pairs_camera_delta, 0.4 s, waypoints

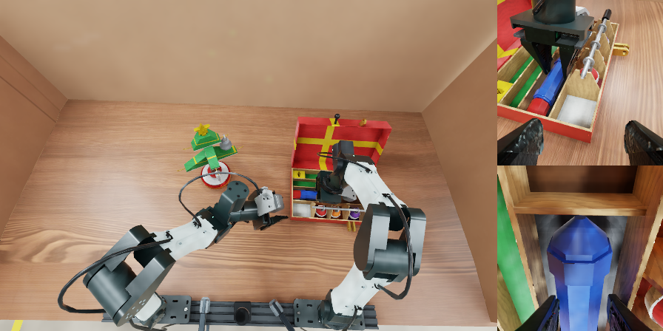R 243 101 868, -17 41 90, -7 90 -43, 34. L 98 129 751, 91 1 41, 19 88 -44, 49. Camera 862, -1 -45 -89

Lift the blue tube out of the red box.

R: position x=+0 y=+1 z=+8 rotation rx=-1.0 ry=+0.0 rz=+0.0 grip=+1 | L: grip=+1
